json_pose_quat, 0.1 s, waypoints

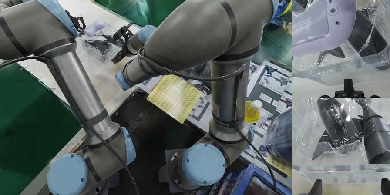R 579 64 43, 41 46 -79, 75 -67 0, 88. L 725 231 46, -14 -75 -65, -65 56 -51, 0. Camera -39 -5 776, 44 -6 -90, -8 -100 3
{"right": {"position": [0.579, 0.064, 0.043], "rotation": [0.134, -0.864, -0.386, -0.294], "gripper": 0.088}, "left": {"position": [0.725, 0.231, 0.046], "rotation": [0.206, 0.293, -0.860, 0.364], "gripper": 0.000}}

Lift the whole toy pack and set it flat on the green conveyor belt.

{"right": {"position": [0.584, 0.064, 0.070], "rotation": [0.132, -0.864, -0.385, -0.297]}, "left": {"position": [0.725, 0.226, 0.073], "rotation": [0.212, 0.292, -0.858, 0.365]}}
